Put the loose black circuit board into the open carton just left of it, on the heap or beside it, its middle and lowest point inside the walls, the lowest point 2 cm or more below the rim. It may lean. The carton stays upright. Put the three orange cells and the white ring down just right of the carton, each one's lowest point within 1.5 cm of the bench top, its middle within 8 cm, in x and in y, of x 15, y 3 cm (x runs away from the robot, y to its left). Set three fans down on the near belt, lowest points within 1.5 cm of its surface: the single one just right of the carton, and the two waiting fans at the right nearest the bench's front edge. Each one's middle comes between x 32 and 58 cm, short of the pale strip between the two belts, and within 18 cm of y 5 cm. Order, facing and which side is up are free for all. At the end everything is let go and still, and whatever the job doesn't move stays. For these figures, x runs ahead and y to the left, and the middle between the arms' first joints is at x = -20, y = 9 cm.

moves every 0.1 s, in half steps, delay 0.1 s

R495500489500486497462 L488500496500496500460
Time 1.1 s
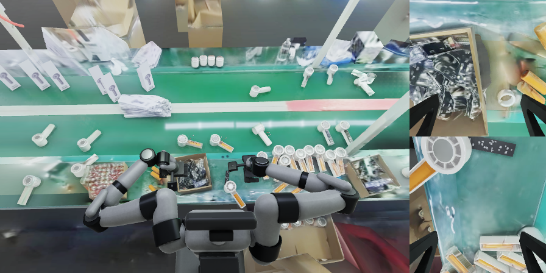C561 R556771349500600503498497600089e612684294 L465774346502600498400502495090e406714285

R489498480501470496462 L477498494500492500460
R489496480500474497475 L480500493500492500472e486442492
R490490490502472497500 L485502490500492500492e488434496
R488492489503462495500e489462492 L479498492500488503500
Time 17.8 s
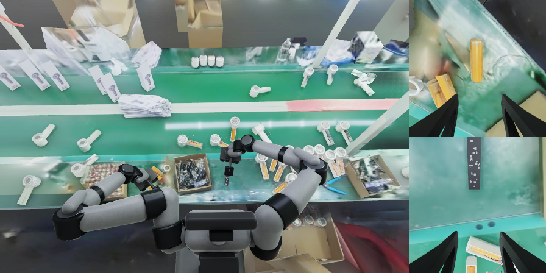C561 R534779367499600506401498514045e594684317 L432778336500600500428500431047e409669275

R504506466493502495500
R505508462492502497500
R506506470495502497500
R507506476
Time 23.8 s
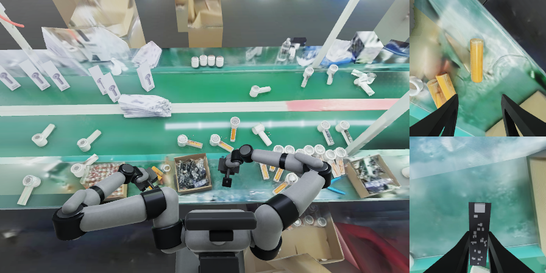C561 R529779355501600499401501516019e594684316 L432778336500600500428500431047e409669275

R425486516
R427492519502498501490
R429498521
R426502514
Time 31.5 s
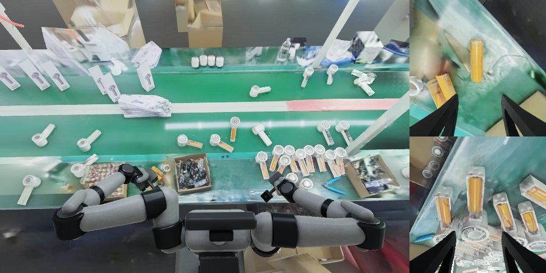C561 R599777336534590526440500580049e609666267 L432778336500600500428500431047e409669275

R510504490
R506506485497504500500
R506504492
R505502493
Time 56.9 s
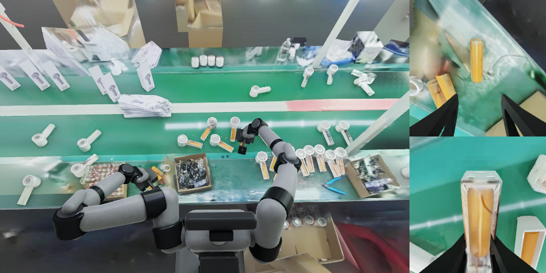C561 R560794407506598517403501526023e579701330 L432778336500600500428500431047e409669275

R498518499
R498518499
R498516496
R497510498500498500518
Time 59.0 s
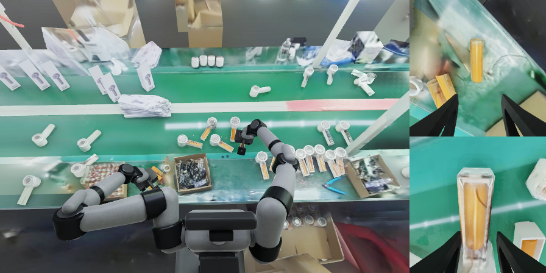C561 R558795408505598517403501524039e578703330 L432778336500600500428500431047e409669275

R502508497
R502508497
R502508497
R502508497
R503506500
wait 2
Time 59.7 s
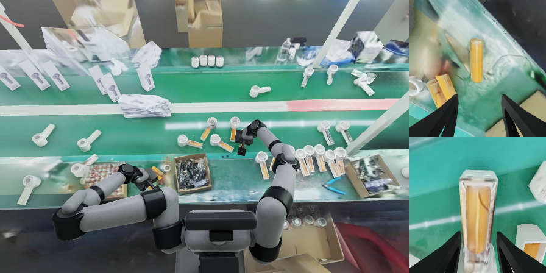C561 R559796407505598517403501524039e579703330 L432778336500600500428500431047e409669275

hold
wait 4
R498488499 L502506501
R498476499500502500500 L503514500
R498466499 L504520501
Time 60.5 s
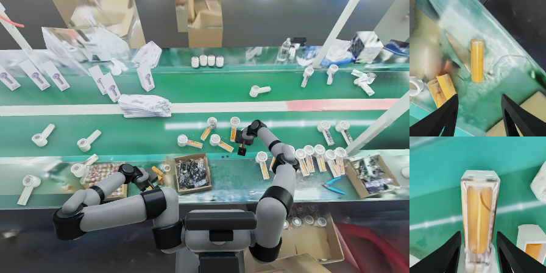C561 R558796407504599516403500524039e579702330 L433779337500600500428500431047e409670275

R508466503500504497500 L502522497
R509466501502504497500 L502524497
R507468497501504498500 L500526497
R507466497500506497500 L501530496
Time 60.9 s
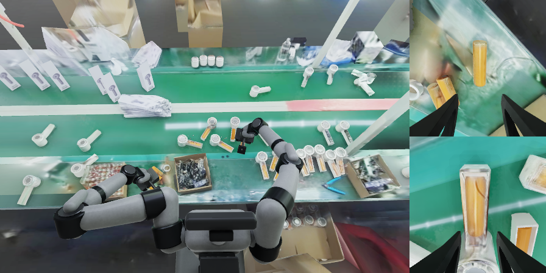C561 R558790407504598517404499526039e582699329 L433782337500600500428500431047e408673276

R511464498501506496500 L501530496
R508464499502506497500 L501530496
R510464497501506498500 L501528496
R510474497 L500520497
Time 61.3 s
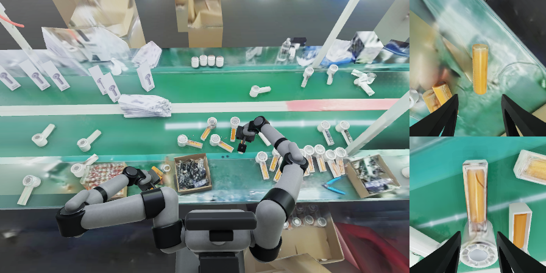C561 R559784407505598517405499531039e584695327 L434787337499600500428499431047e407676278

R511476495501504496500 L500518497
R511476491501506496500 L498522499
R514470490502508497500 L500526497
R519466491502508497500 L500526497
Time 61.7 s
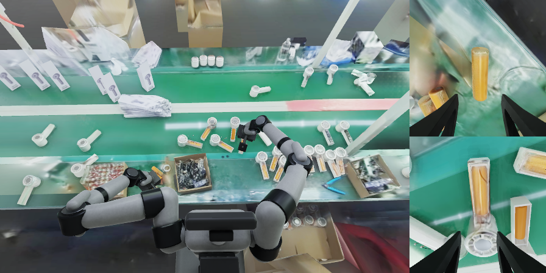C561 R560780406506598519406500534039e587692325 L434791337499600500428499431047e406679278

R518468488500508497500 L498524499
R517468490500508497500 L498524499
R510478493501506498500 L500516500
R515484489502506497500 L500514500
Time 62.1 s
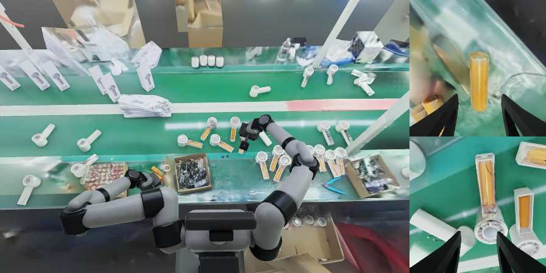C561 R563774405507598519408499539039e590688322 L434794336500600499428499431047e406682279

R521488481501510496500 L497514500
R528486478500512497500 L497518500
R528482481501512498500 L500518500
R528482481501512496500 L499518502
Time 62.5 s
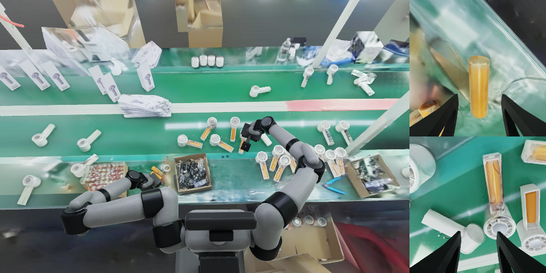C561 R567772402509597520411499545039e593685319 L434797336500600499428499431047e405684280

R525484479501510496500 L499516502
R525488479501510496500 L498514503
R528492478501512498500 L498512503
R529496476500514497500 L498510503
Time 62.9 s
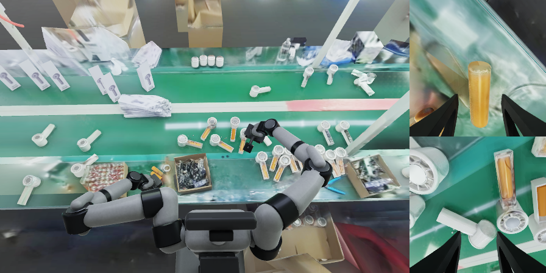C561 R571771398512597521414500551039e597682315 L434799336500600499428499431047e405686280

R527498475500512497500 L498510503
R525496476500512497500 L498510503
R525496476501512498500 L496510502
R518496486500508497500 L498506503500498500460
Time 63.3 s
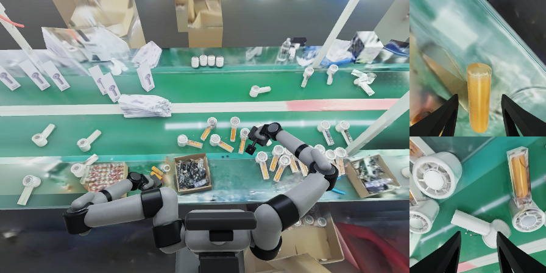C561 R576771394515597521418500558039e599681312 L434801336500600499428499431047e405687280

R507496493 L498504503502498501460
R501496496 L498502503502498501468
R501496496 L498502499500498500480
R501496496 L497502500500498500480
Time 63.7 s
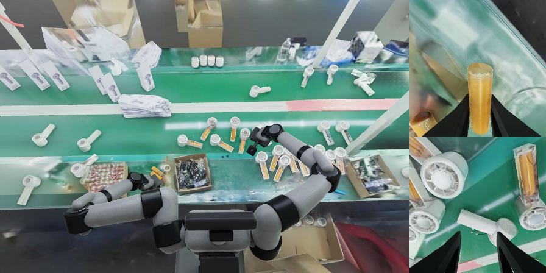C561 R577770394515597521419500559039e600680310 L434801336499600499428499431021e405688280

R501496496 L497502500500498500480
R501498496 L498490499
R501498496 L498478499
R501498496 L502470501
R501498496 L498468503
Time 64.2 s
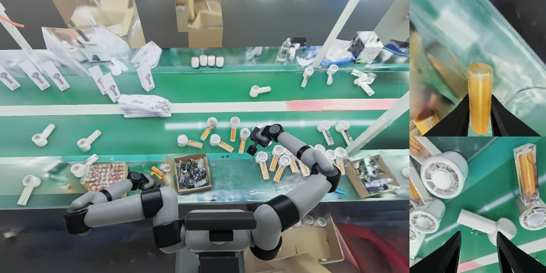C561 R577770394515597521419500559039e600680310 L434798337500600500429500430021e405686280

R501498496 L497472500
R501498496 L500474497
L501476496
L503480495
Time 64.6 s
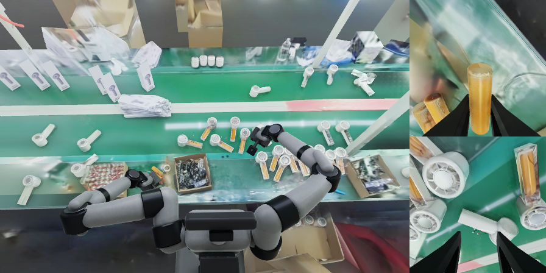C561 R577770394516597521419501559039e600680310 L434793338500600501429500430021e406682279

L503486495
L502488494
L500486493
L502486494
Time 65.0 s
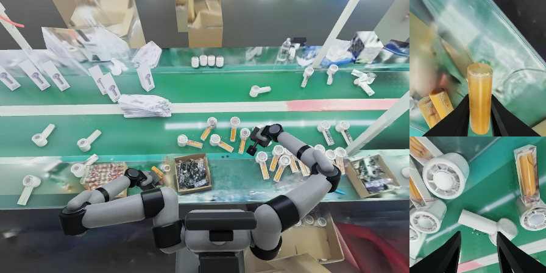C561 R577770393516597520419501559039e600680310 L434791337500600501429501430021e406679279

L501486496
L501488496
L501488496
L502490494
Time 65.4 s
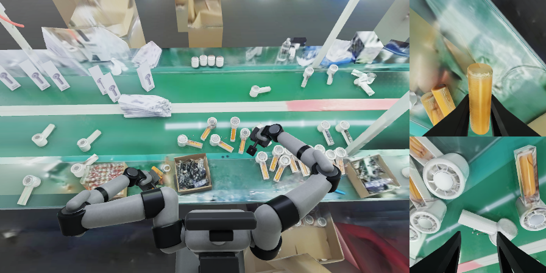C561 R577770393516597520419501559039e600680310 L434788338500600501429501430021e407677278

L502490494
L502488494
L502488494e506496487
L502488494e506496487
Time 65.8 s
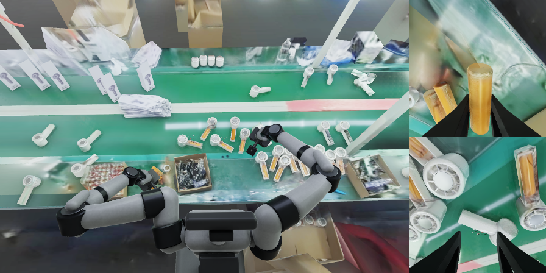C561 R577770393516597520419501559039e600680310 L434787335501600499429500429021e407676277

L497486510
L499478522506504502490
L500488503
L498492499
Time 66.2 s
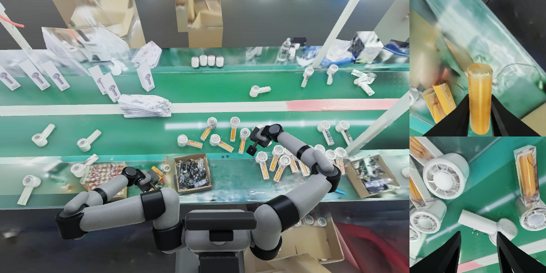C561 R577770393516597520419501559039e600680310 L434785336500600500429500429021e408675276

L502494501
hold
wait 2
L509490504
L517482507
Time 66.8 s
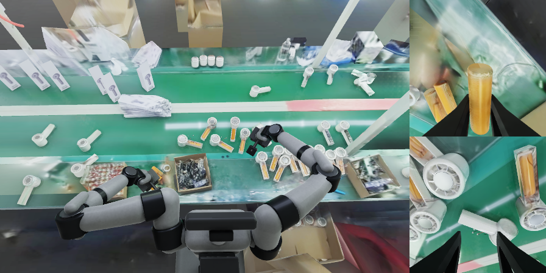C561 R577770393516597520419501559039e600680310 L434784336500600499428499430021e408674276

L523476509
L522476511
L519478511
L518478513
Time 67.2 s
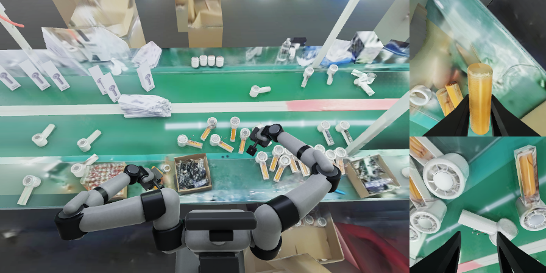C561 R577770393516597520419501559039e600680310 L439780338500600499428499431021e408674275

L520478509
L513484509
L517490510
L524494512
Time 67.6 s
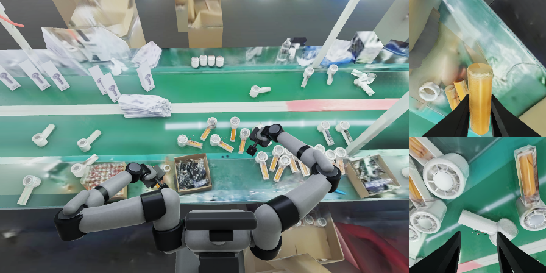C561 R577770393516597520419501559039e600680310 L441777339499600499428499430021e408673275

L532494513
L532494513
L530494514
L532494513
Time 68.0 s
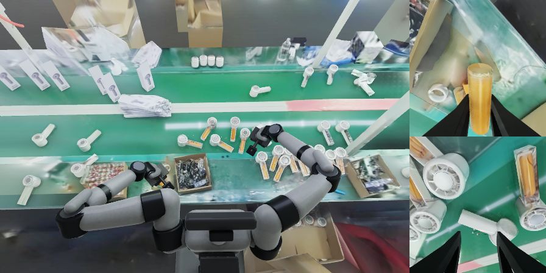C561 R577770393516597520419501559039e600680310 L447776341499600499428499430021e408676277

L532494513501498498490
L531494512e508504516
L531494512e510502517
L525490523
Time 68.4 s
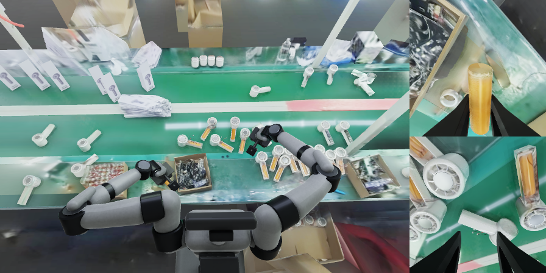C561 R577770393516597520419501559039e600680310 L453776340501600497429498430021e408678280

L528486530
L528498512
L532500510
L535498510
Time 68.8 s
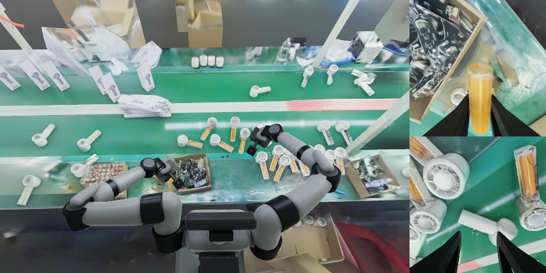C561 R577770393516597520419501559039e600680310 L458775345499600500429499430021e409680283

L534498512
L532498510
L532498510500498500490e511502525
L533500509e513500526
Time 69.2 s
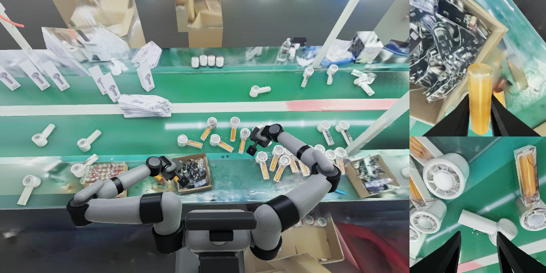C561 R577770393516597520419501559039e600680310 L464774347500600499429499430021e409682287

L530498514
L527498517
L526502511
L526502511
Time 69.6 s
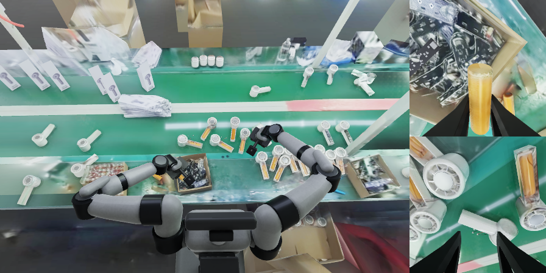C561 R577770393516597520419501559039e600680310 L470774349500600500429500430021e411684292

L528502512
L526502511
L526502511e513504526
L525502513e515502528
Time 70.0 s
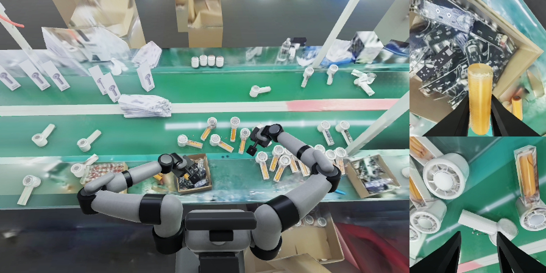C561 R577770393516597520419501559039e600680310 L476774351500600500429500430021e413686296

L528502512
L531502512500498500490
L527504510
L526504509
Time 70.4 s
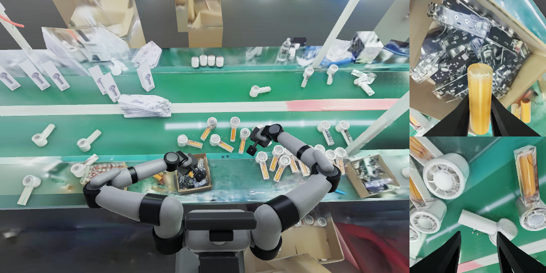C561 R577770393516597520419501559039e600680310 L481774353500600500429500430021e415688301

L526504509
L527502510
L528502512
L528502512
